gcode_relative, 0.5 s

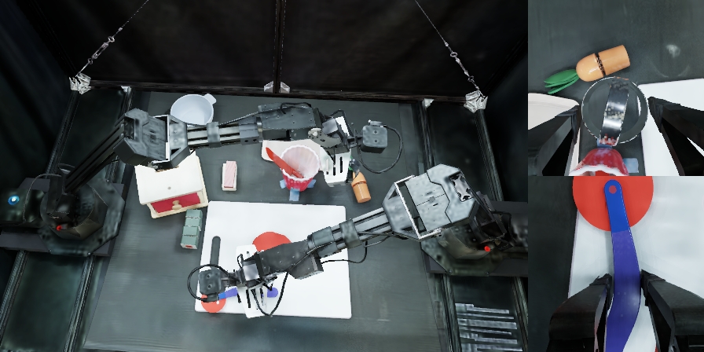R -157 52 19, -6 24 -97, 98 21 -1, 24. L 110 -175 150, 2 -49 -87, -100 1 -3, 55. Camera -310 3 958, 43 2 -90, 5 -100 1

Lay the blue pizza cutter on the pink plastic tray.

T1 G91 G1 X19.3 Y1.7 Z47.0 A-0.1 B0.0 C0.5 S0.0
T2 G91 G1 X43.6 Y50.1 Z23.6 A2.1 B-0.6 C-1.9 S14.0
